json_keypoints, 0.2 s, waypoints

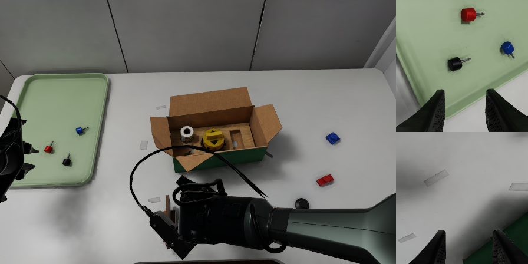R 183 -40 101, 32 -16 -93, 69 71 12, 34. L 294 362 130, 49 -4 -87, 84 -24 48, 28. Camera -1 -2 698, 53 -1 -85, -2 -100 0
{"right": {"points": [143.9, -20.9, 213.4, 164.0, -59.1, 98.2, 201.2, -21.2, 104.6]}, "left": {"points": [235.3, 367.4, 235.3, 313.9, 356.7, 142.1, 273.2, 368.1, 118.9]}}

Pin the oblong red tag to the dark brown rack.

{"right": {"points": [177.3, -68.4, 219.0, 171.6, -96.7, 99.5, 223.0, -82.8, 105.8]}, "left": {"points": [262.9, 382.2, 213.0, 340.4, 383.2, 117.7, 294.9, 367.9, 95.2]}}
